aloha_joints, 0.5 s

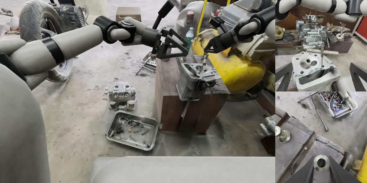R joints -48 46 -28 -82 39 50 -32, 665 -273 376, 55 34 -76, 53 -85 1, 21. L joints -55 39 -50 -100 63 16 -64, 461 -83 500, -31 -93 -16, -94 28 21, 89. Torso joints 0. Base. Camera 66 61 723, 68 1 -73, 1 -100 -1
[-0.967, 0.689, -0.869, -1.750, 1.091, 0.278, -1.117, 0.99, -0.842, 0.805, -0.497, -1.433, 0.683, 0.877, -0.554, 0.23, 0.000, 0.000, 0.000, 0.000]

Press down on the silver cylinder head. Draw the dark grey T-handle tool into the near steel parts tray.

[-0.967, 0.689, -0.869, -1.750, 1.091, 0.278, -1.117, 1.00, -0.841, 0.805, -0.500, -1.433, 0.679, 0.871, -0.557, 0.40, 0.000, 0.000, 0.000, 0.000]
